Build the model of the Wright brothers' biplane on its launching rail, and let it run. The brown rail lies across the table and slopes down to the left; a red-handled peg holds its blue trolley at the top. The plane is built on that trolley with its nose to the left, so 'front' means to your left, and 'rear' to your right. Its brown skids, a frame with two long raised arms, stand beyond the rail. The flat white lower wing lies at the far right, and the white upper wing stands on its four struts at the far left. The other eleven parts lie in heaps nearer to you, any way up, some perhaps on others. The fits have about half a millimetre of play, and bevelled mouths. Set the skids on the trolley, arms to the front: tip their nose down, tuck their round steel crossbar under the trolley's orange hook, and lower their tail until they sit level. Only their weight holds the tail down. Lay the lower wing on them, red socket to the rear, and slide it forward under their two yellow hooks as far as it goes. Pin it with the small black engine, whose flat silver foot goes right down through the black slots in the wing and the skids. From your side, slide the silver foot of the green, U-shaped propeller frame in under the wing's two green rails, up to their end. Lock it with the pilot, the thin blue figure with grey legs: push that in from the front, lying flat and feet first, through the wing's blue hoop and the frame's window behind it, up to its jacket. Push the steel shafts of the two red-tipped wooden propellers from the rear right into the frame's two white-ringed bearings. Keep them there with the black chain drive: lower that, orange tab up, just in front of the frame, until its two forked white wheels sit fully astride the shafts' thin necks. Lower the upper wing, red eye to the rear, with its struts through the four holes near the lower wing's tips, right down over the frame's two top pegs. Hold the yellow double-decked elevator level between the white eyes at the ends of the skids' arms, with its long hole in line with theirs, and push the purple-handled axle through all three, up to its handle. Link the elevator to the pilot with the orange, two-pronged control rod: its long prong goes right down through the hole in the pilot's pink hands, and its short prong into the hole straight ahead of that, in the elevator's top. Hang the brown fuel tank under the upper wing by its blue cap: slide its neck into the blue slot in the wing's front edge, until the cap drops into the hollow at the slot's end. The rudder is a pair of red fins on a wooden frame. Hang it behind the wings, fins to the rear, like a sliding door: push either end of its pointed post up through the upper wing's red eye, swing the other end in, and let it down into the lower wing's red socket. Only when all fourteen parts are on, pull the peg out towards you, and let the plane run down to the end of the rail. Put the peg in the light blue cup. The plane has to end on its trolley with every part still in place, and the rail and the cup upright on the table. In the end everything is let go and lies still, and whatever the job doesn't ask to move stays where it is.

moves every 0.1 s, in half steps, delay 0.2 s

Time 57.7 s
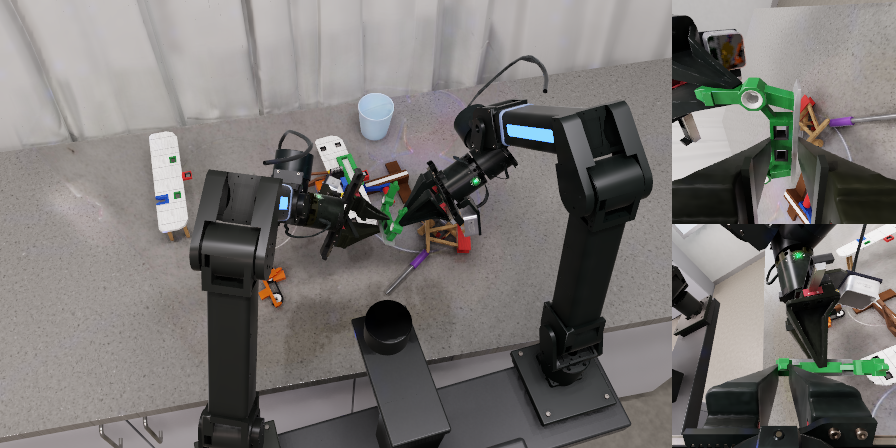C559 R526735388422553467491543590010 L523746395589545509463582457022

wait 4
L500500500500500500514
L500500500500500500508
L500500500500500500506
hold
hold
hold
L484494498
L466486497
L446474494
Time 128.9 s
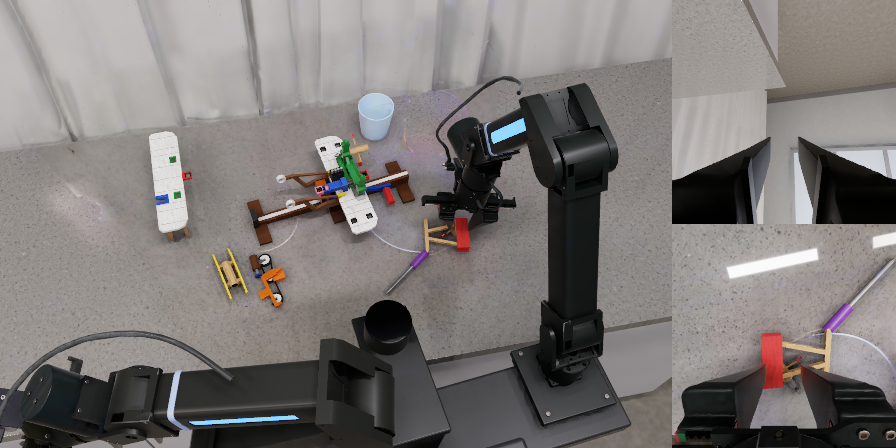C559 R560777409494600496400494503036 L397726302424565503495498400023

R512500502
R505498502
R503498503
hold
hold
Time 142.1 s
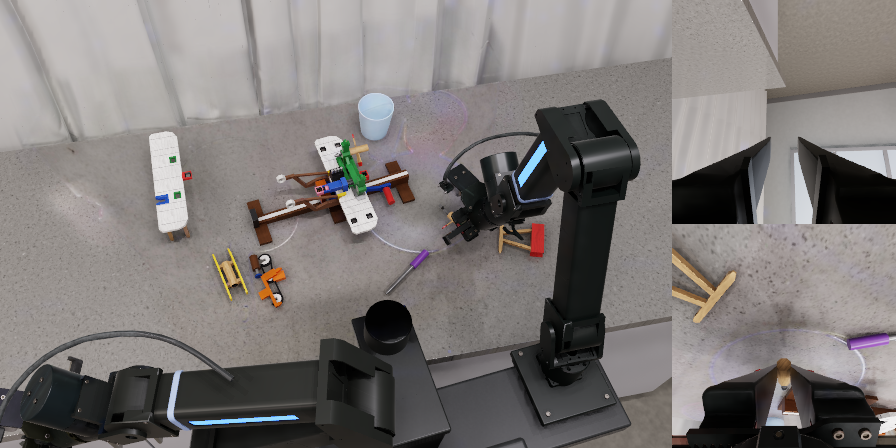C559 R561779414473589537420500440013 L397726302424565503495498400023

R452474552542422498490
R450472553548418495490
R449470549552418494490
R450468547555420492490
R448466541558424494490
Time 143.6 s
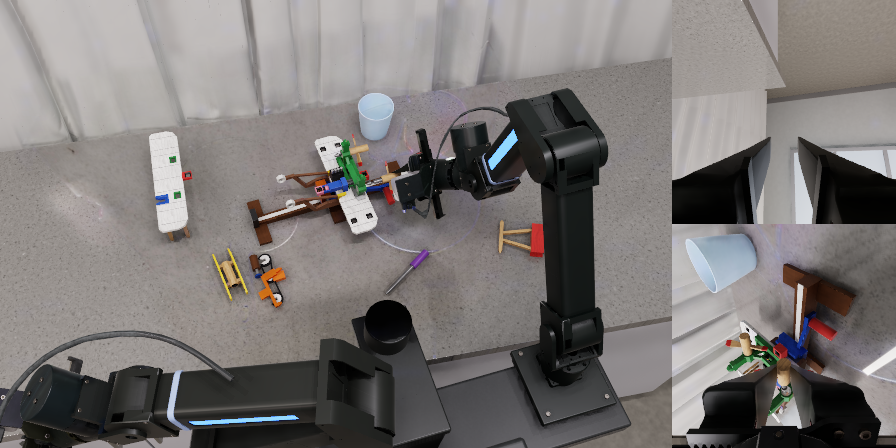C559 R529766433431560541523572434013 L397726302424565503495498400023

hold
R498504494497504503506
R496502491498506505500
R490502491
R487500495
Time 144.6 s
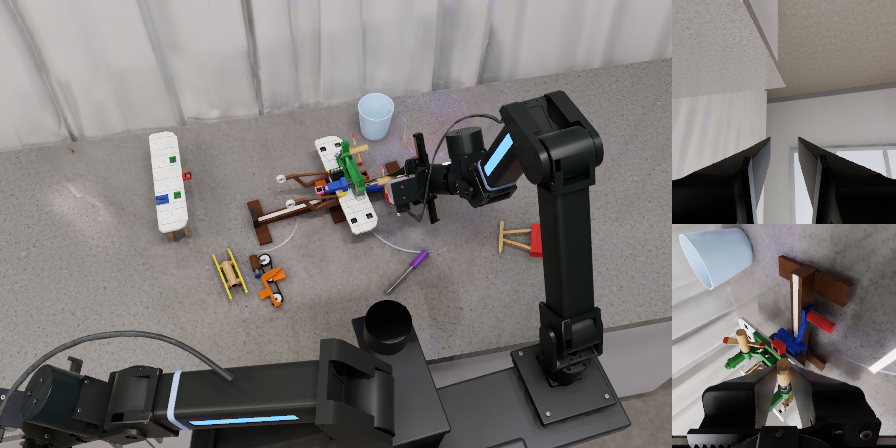C559 R527766432431559542519571433014 L397726302424565503495498400023

R484498493
R482498494
R484498493
R484498493
R484498493499496503500
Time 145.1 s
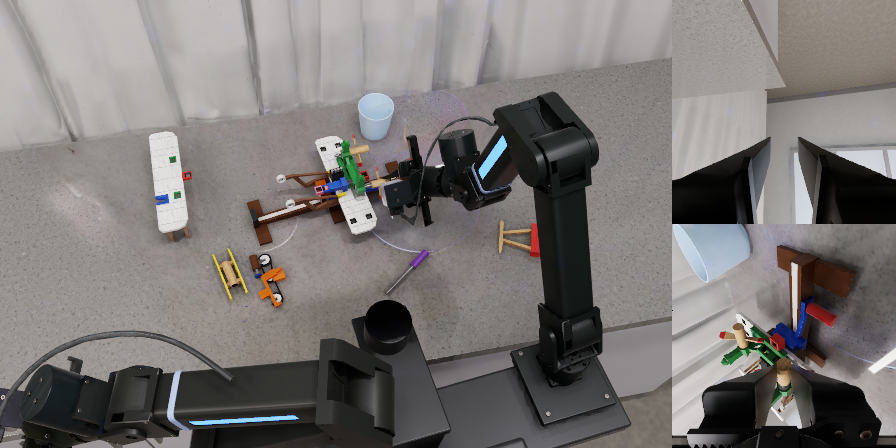C559 R524766430431559542520571433014 L397726302424565503495498400023

R484498493
R484496492
R481496491
R484496492
R482496492
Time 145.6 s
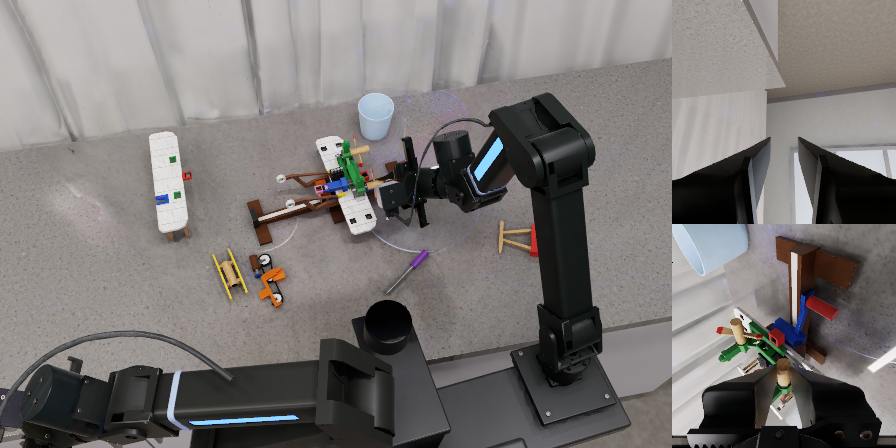C559 R522766429431559542520571433014 L397726302424565503495498400023

R479496491
R484496493
R484496493
R486496493500494504500
R490496497501496502500
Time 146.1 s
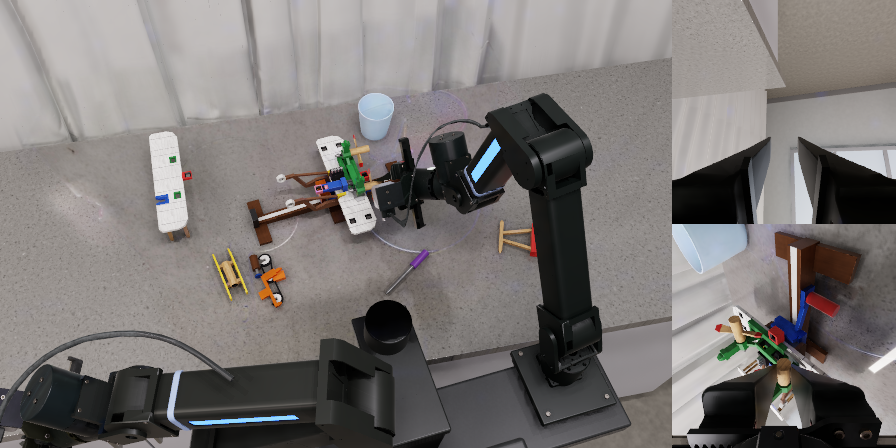C559 R521766429431559542519571432014 L397726302424565503495498400023

R496498500501498502500
R498498501
R496498500
R493498499
R494498500
R496498500
R495498498
R493498499
R496498500
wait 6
R497498499500500500514 L507510521493514494500
R497498499500500500508 L510520541488528487500
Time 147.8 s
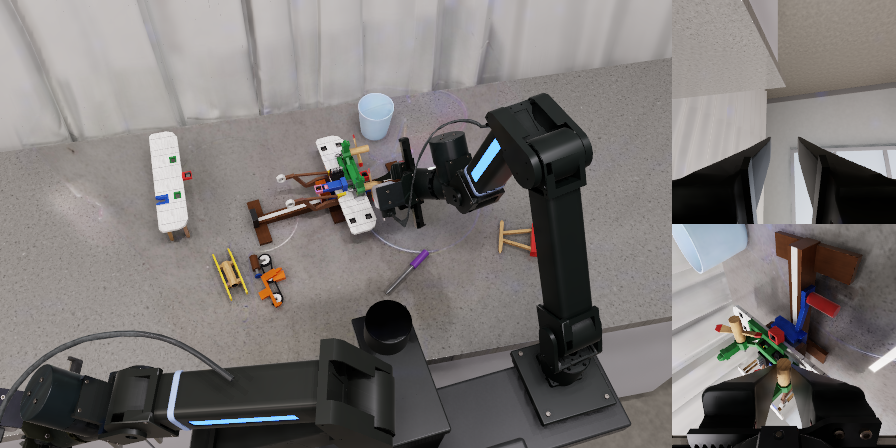C559 R521766429431559542519571432014 L397726302424565503495498400023

R514490492 L521532567482548482500
R527482482 L528536584476562479500
R547468477496506500500 L537538595474572478500
R560462471490510497500 L542536597472578479500
R577456477470532501500 L548536597471580482500
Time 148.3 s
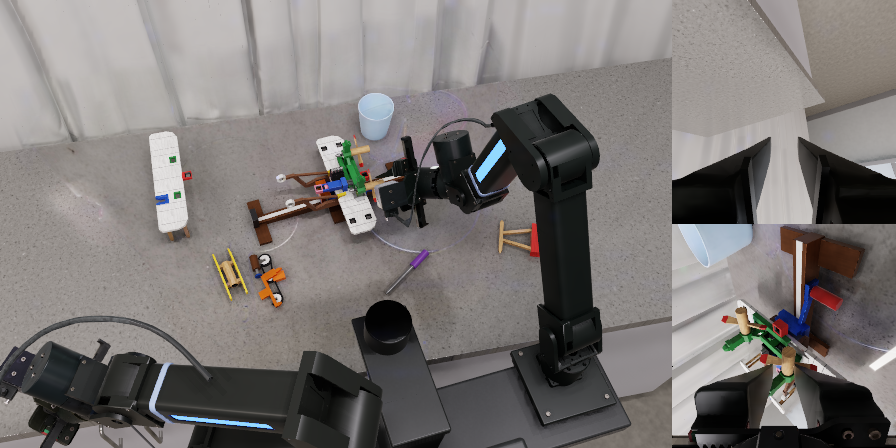C559 R522763427430558542519572433022 L401732315436575517462488408023

R587452480452554505500 L554534595473582483500
R589458479440570505500 L559532590474582485504
R586468473438576506500 L561532590475582486500
R585474465440580507500 L567532589476584488500
R584470463444582506500 L571534588478584488500
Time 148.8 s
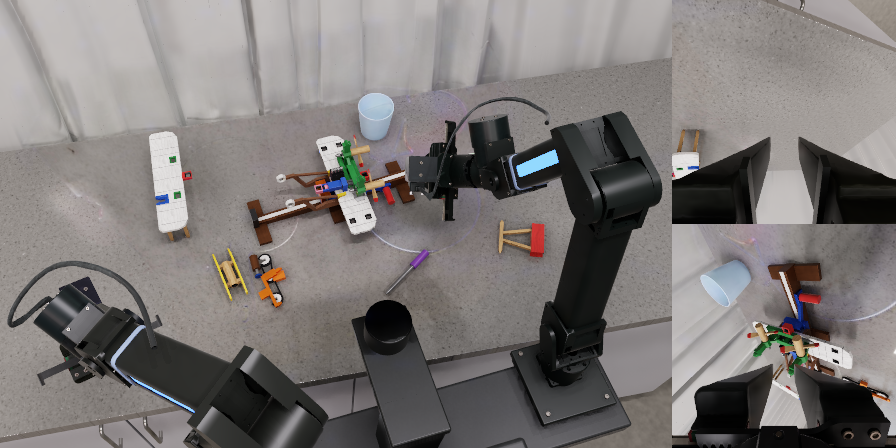C559 R538749423441566546491552415022 L413740338465588531413482454025

R585468454448586506500 L578536585480584489500
R586468447450586505500 L583540581480586489500
R588466440457588505500 L591546579481586491500
R589464433458590504500 L595552578481586491500
R583466429465586504500 L601560573483584490500
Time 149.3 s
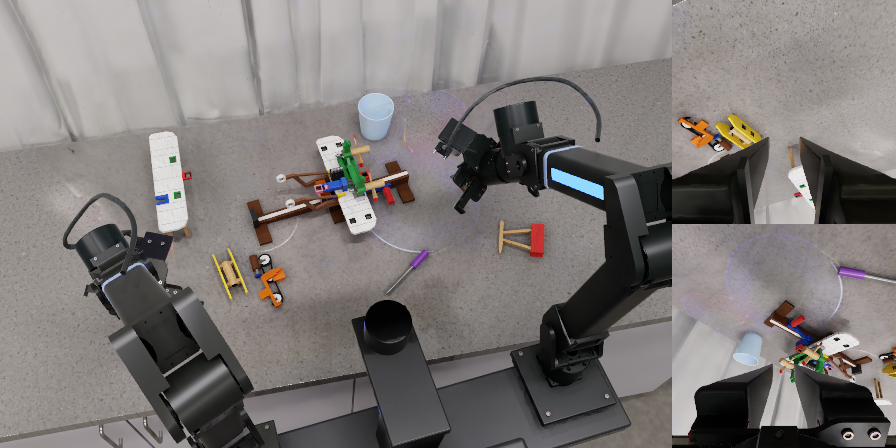C559 R555739414465581547436516425022 L429749359494596529403487523026

R580468426470582501500 L605564567485582489500
R568476433478570498500 L607572555487576490500
R561478443484560498500 L604578548490570491500
R540488466490536496500 L586580532491554493500
R524496486496518495500 L571576521493542492500
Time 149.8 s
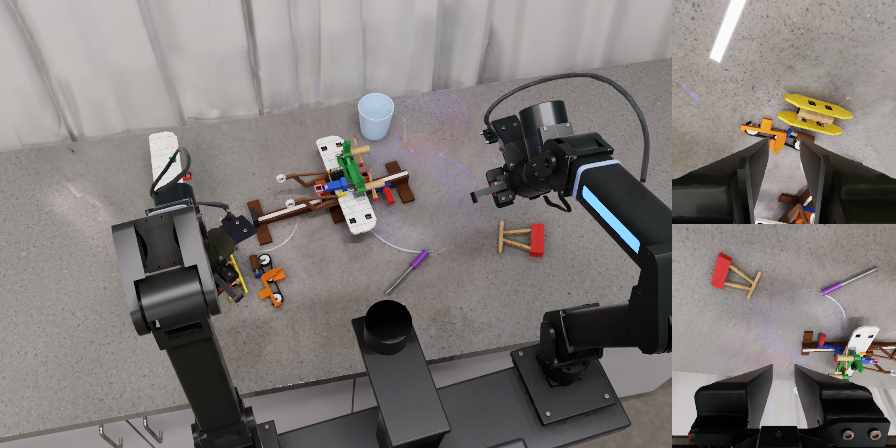C559 R570730399487590542404499472022 L452764376514598513437498578026

R516500496498508494500 L545566510495522493500
R514498497500504494500 L527556502498510494500
R514498497500504494500 L516532496
R514498498501504493500 L510514494
R511498500 L509506490496500495500
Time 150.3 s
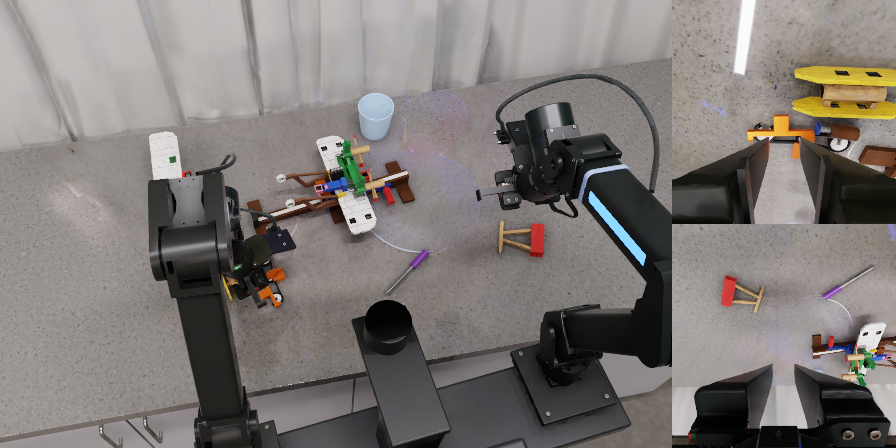C559 R572729396491591540402498482022 L463779381518598507457501590026

R506500500 L510506487494500496500
L510506487494500496500
L509508485494502496500
L506504489
L503502492
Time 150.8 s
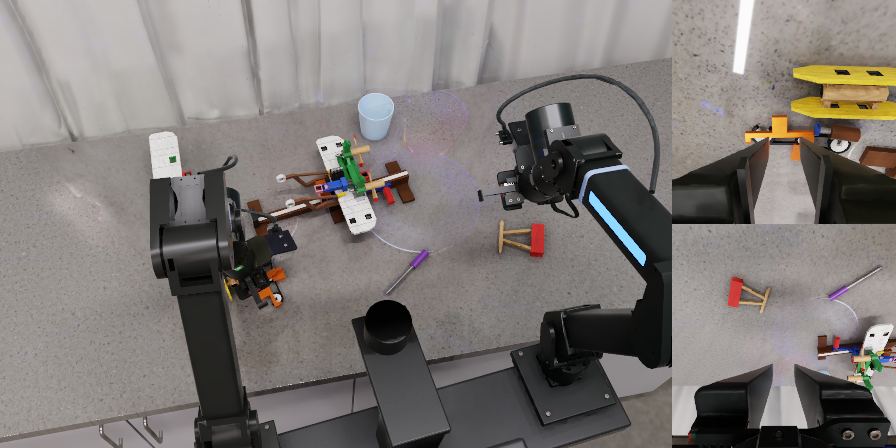C559 R574729396494591540401500483022 L464780381518598507457501590026

L502502495
hold
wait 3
L502512499503498497500
L504524500506498493500
L506530504505500496500
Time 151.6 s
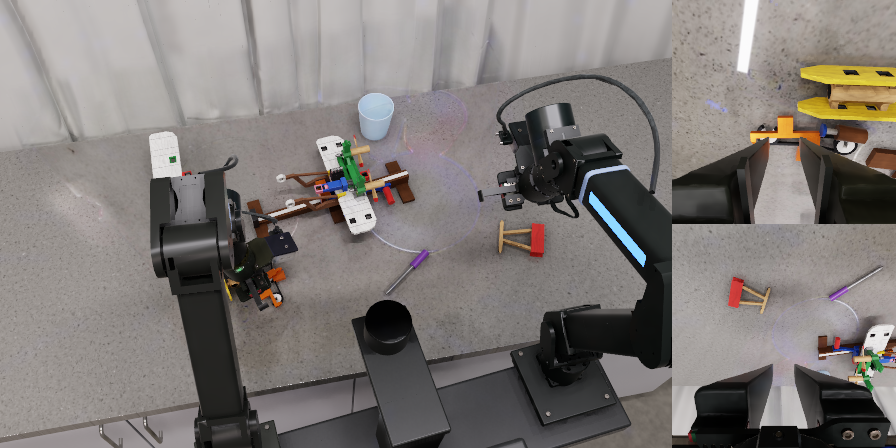C559 R574729396494591540401501483022 L464780380520598505457504590026

L506530508
L506526508
L506522508
L501510508
L499504509
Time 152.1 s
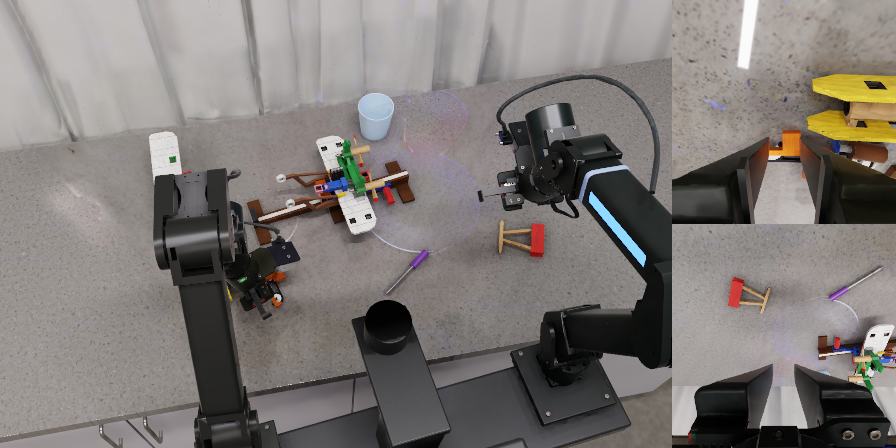C559 R574729396494591540401501483022 L466787379522597506458504591026

L499504507
L499504507
L499504507503498501475
L499504507503498501475
L500504500500498500488
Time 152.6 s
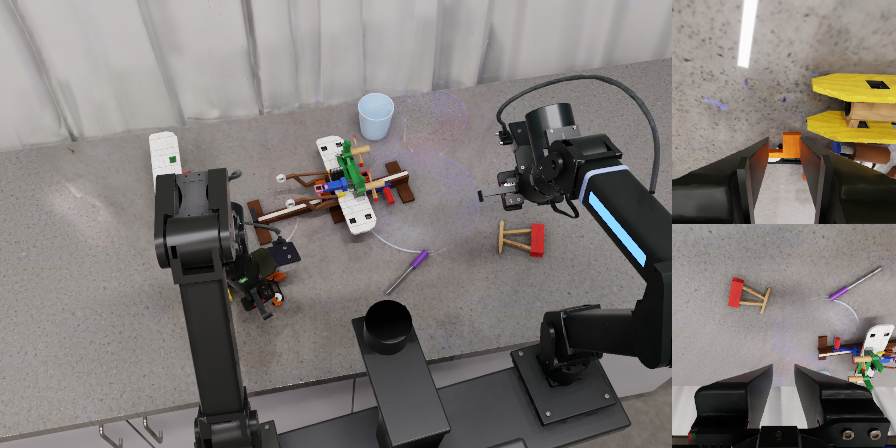C559 R574729396494591540401501483022 L466788380522597507458503591020

L500504496
L500502496
L500502496
L500488496
L498474496
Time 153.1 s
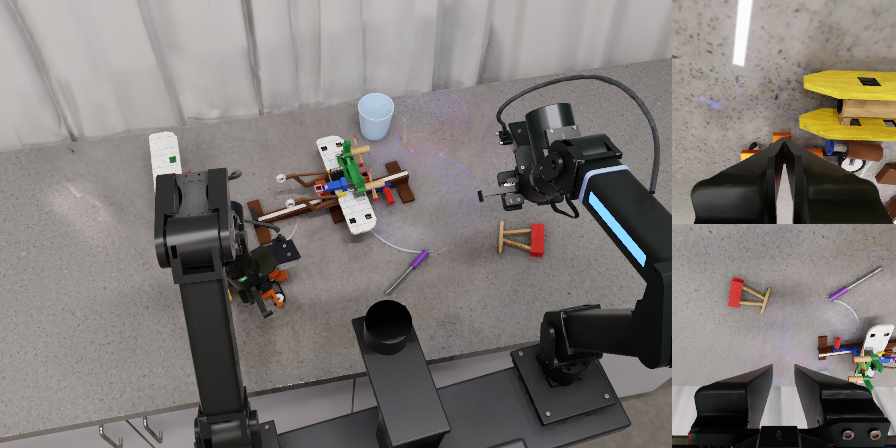C559 R574729396494591540401501483022 L466788381522597509457502590000

L498456496
L499442507
L497458508
L499480507
L499492507
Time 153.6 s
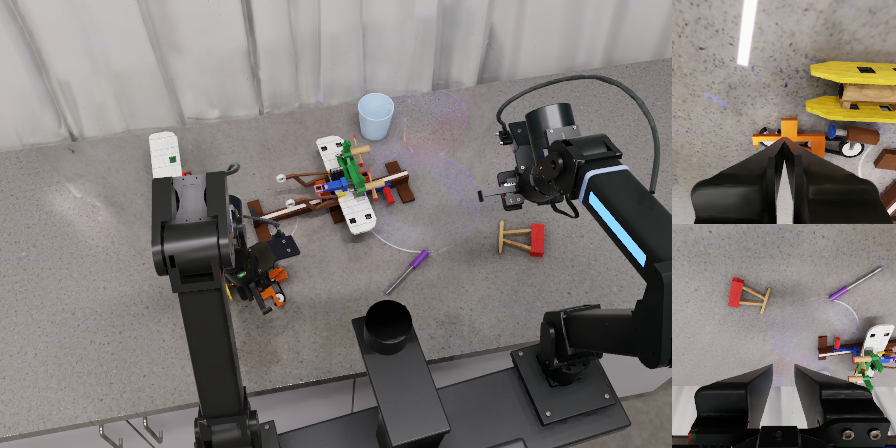C559 R574729396494591540401501483022 L466781380523597507457504590000

L497492510
L496490510
L496492510
L497492510
L499494507
L498496505
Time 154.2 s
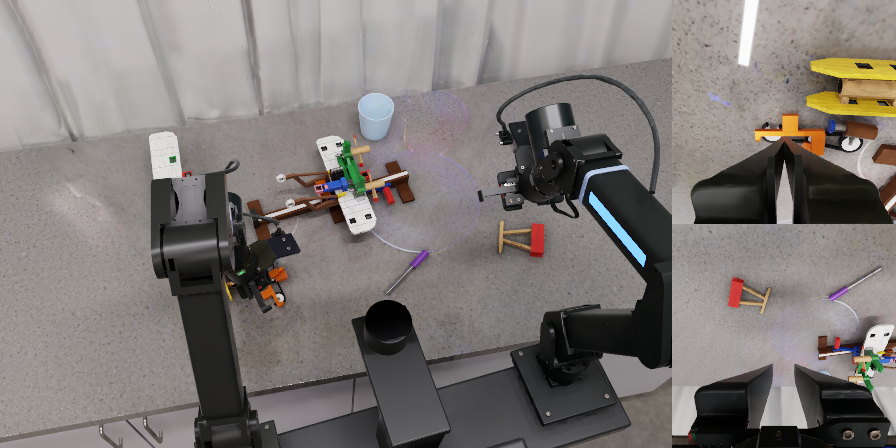C559 R574729396494591540401501483022 L466780380523597507457504590000

hold
hold
hold
L500506500499500503528
L500512500499500503528
L499516498499498503520
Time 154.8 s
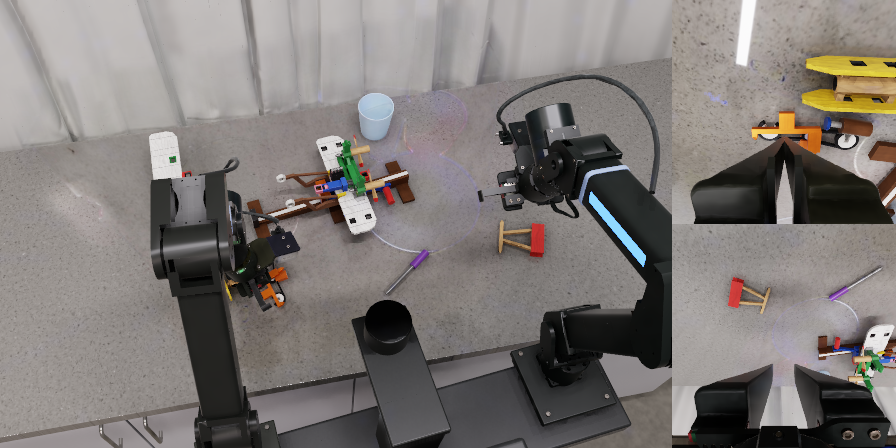C559 R574729396494591540401501483022 L466779380522597507457503590005

L500520496497498503500
L500520496
L501520493495498504500
L502520495
L503520497
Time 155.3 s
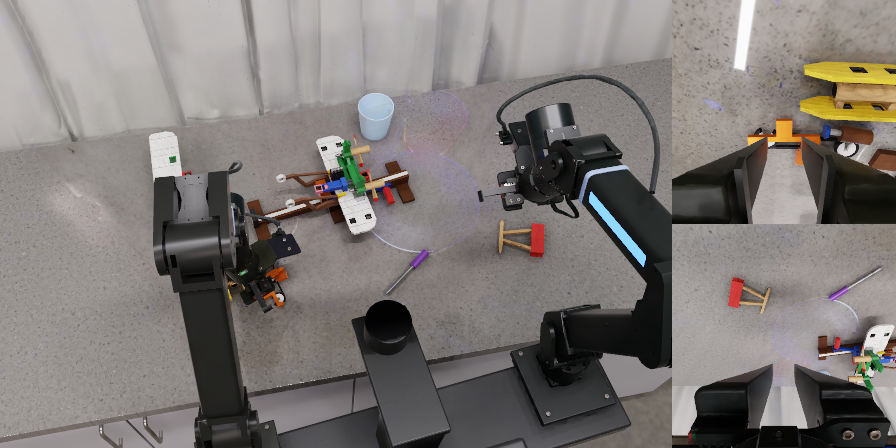C559 R574729396494591540401501483022 L466783381519598507456502590028

L504520498
L504514498
L504514498
L504516498
L504520498
